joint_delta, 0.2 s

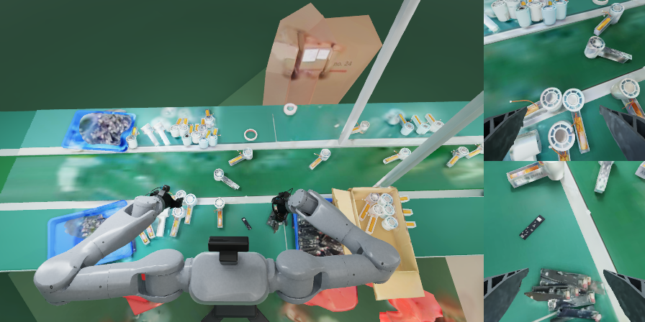R joints -45 -9 21 -121 36 35 35, 330 -187 141, 21 42 -88, 94 -32 7, 78. L joints 52 11 -29 -132 -97 29 17, 361 275 205, 56 -20 -80, -31 -95 2, 78. Camera -86 -31 1347, 49 0 -87, 0 -100 1

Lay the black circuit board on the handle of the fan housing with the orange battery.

R536401472549364462636500
